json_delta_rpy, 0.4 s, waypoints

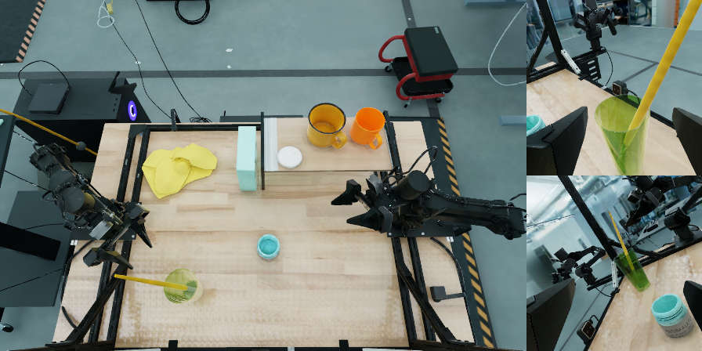R -33 -219 221, -29 95 10, 78 30 -56, 80. L -146 294 239, -63 -75 -21, -74 66 -14, 63. Camera -291 -17 1012, 42 1 -91, 0 -100 -1

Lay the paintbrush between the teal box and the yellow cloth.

{"left": {"position": {"x": -23.1, "y": 18.6, "z": 16.5}, "rotation": {"roll": -6.5, "pitch": -5.0, "yaw": -8.8}, "grip": 0.70}}
